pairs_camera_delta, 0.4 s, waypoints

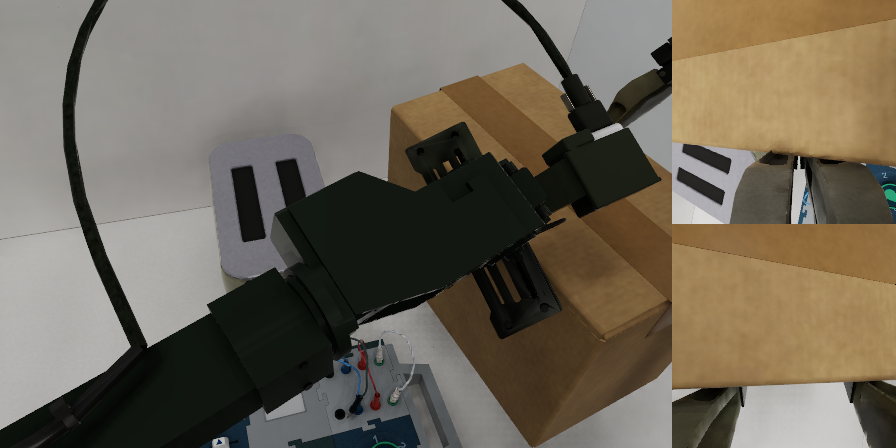R 283 -51 531, -58 50 65, -41 -86 29, 68. L 123 13 479, 25 10 96, 41 89 -20, 0. Camera 747, 0 -66 -75

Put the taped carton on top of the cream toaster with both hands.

R: position x=-99 y=-51 z=+10 rotation rx=-0.4 ry=-1.2 rz=+2.0 | L: position x=-75 y=-65 z=+14 rotation rx=+1.0 ry=+4.2 rz=+2.8
